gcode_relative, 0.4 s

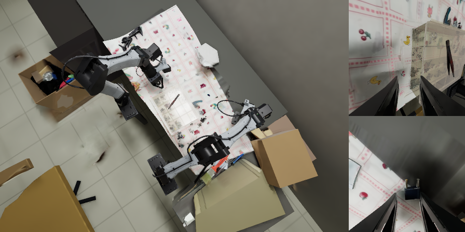R 503 -190 27, 12 10 -99, 64 -77 0, 39. L 226 197 60, 19 -51 -84, 2 -85 52, 37. Camera 119 -153 1016, 9 16 -98, 87 -50 0

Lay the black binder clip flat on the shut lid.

T1 G91 G1 X0.2 Y0.6 Z-0.2 A0.0 B0.0 C0.0 S40.2
T2 G91 G1 X0.0 Y0.0 Z0.0 A0.0 B0.0 C0.0 S36.2
